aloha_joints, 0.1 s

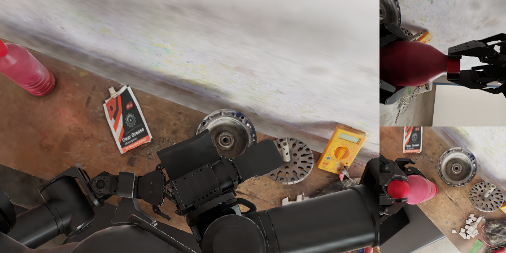R joints -73 -15 110 -143 -161 -78 -80, 201 16 245, 0 0 -100, -58 -81 0, 31. L joints 34 23 -23 -91 6 -37 -37, 205 8 145, 42 -91 0, -91 -42 0, 70. Camera 166 21 982, 18 10 -98, 48 -88 0
[0.596, 0.394, -0.395, -1.596, 0.098, -0.638, -0.652, 0.67, -1.283, -0.257, 1.925, -2.501, -2.803, -1.355, -1.401, 0.30]

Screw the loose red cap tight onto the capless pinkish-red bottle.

[0.596, 0.394, -0.395, -1.596, 0.098, -0.638, -0.652, 0.28, -1.283, -0.257, 1.924, -2.500, -2.803, -1.354, -1.402, 0.42]
